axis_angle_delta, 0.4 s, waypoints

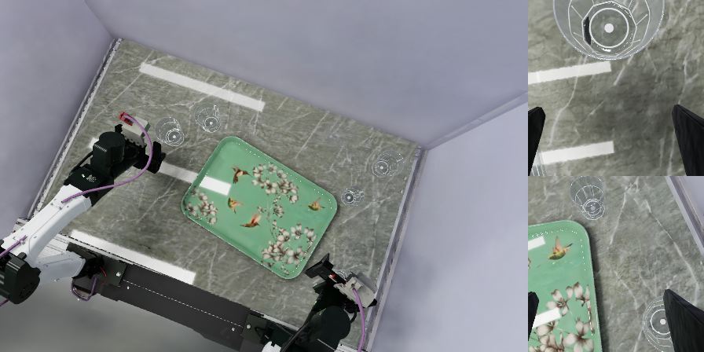R 269 -369 286, 86 -26 -44, -31 -95 -6, 86. L 399 246 122, 74 -11 -67, -11 -99 5, 86. Camera 281 -163 1121, 16 6 -99, 35 -94 0

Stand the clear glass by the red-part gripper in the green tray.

left position: 2.0 -0.2 0.6; rotation: 0.84 -0.32 -0.43 3.2
